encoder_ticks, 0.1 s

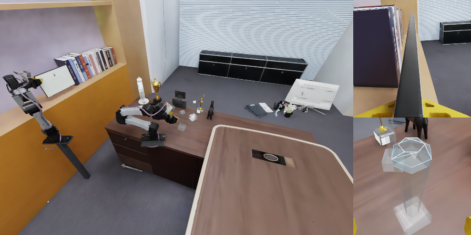R joints -104 14 26 -47 -40 -24, 67 -578 182, 48 -77 -43, -85 -53 0, 83. L joints 49 72 63 11 71 1, 325 538 395, 93 -37 1, -37 -93 -4, 10. Camera -829 -583 908, 77 -1 -64, -2 -100 -1
866,2208,2349,1519,1588,1777,83,2610,2868,2767,2168,2858,2057,10

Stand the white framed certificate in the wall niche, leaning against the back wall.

866,2208,2349,1519,1588,1777,83,2642,2958,2813,2190,2891,2049,0
